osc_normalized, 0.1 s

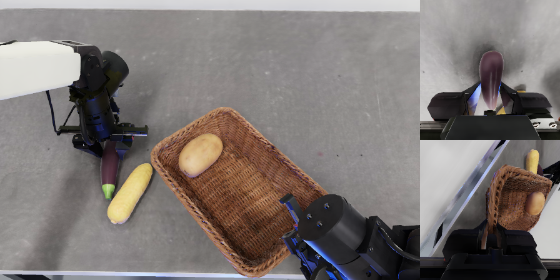R 142 -140 94, 42 34 -84, 64 54 54, 9. L 332 200 17, -9 0 -100, 2 -100 0, 36. Camera -33 -22 617, 57 2 -82, 4 -100 0

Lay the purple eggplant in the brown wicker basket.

[0.000, 0.000, 0.000, 0.000, 0.000, 0.000, 1.00, -0.005, -0.006, 0.059, 0.000, 0.000, 0.000, 0.55]
